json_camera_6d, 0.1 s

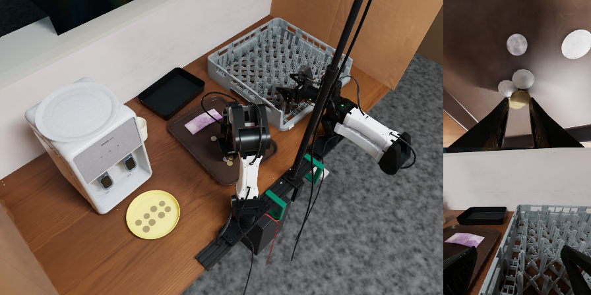R 253 -254 1371, -78 -46 44, 63 -61 48, 93. L 36 36 1352, -8 59 80, 97 -15 21, 22. Camera 1134, 1 -60 -80
{"right": {"position": [0.253, -0.254, 1.371], "rotation": [-0.047, -0.647, -0.761, 0.629, -0.611, 0.480], "gripper": 0.093}, "left": {"position": [0.036, 0.036, 1.352], "rotation": [-0.241, -0.790, 0.564, 0.967, -0.149, 0.205], "gripper": 0.022}}

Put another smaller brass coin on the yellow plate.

{"right": {"position": [0.253, -0.254, 1.371], "rotation": [-0.046, -0.646, -0.762, 0.628, -0.612, 0.481], "gripper": 0.093}, "left": {"position": [0.032, 0.012, 1.334], "rotation": [-0.238, -0.843, 0.482, 0.965, -0.151, 0.213], "gripper": 0.019}}
